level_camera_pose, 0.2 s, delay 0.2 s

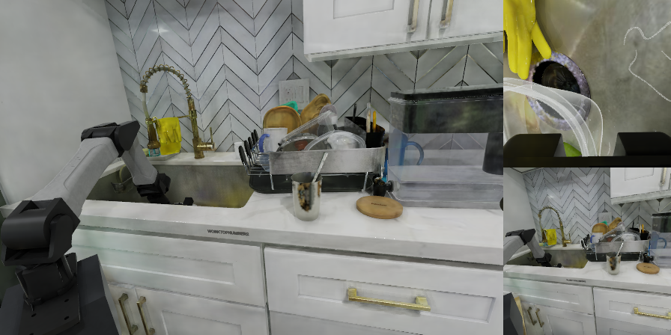R -391 504 876, 11 89 44, -19 45 -87, 12. Camera 543, -3 32 95, 100 8 0
R402626469511589544481545413012

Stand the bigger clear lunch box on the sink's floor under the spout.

R402626468509590543481544412040
